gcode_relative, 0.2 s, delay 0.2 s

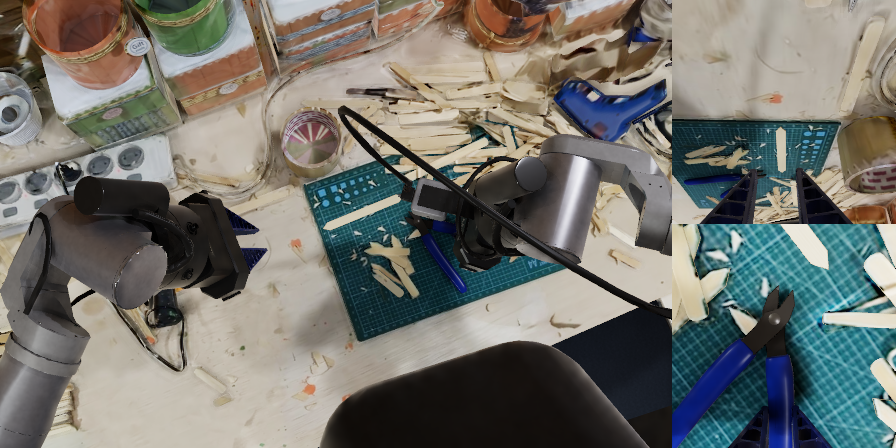R 311 -190 19, 17 26 -95, 84 -54 0, 15. L 359 68 105, 4 -44 -90, 100 9 0, 25. Camera 152 31 1119, 19 -6 -98, -30 -95 0

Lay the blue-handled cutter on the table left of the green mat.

T1 G91 G1 X-0.5 Y0.6 Z2.8 A0.0 B0.0 C0.0 S0.0
T2 G91 G1 X-2.4 Y24.6 Z15.2 A0.0 B0.0 C0.0 S26.0
